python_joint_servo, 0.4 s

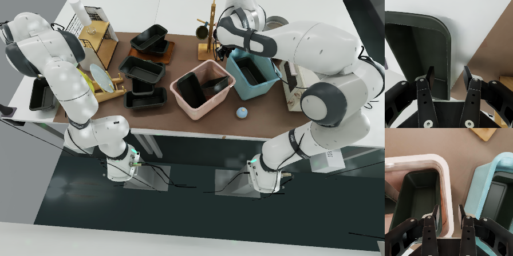R joints 19 -8 12 -116 -3 114 -5, 466 -127 258, 10 1 -99, 63 -77 5, 35. L joints 17 24 24 -101 14 113 17, 380 885 89, -41 16 -90, 28 -91 -29, 49. Camera -272 -10 951, 41 3 -91, 8 -100 1
right.servo_j([0.336, -0.132, 0.205, -2.019, -0.049, 1.987, -0.093])
right.gripper.move(0.035)
left.servo_j([0.296, 0.417, 0.412, -1.766, 0.247, 1.968, 0.294])
left.gripper.move(0.049)

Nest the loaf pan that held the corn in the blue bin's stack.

right.servo_j([0.398, -0.086, 0.295, -1.967, -0.130, 2.020, 0.000])
right.gripper.move(0.036)
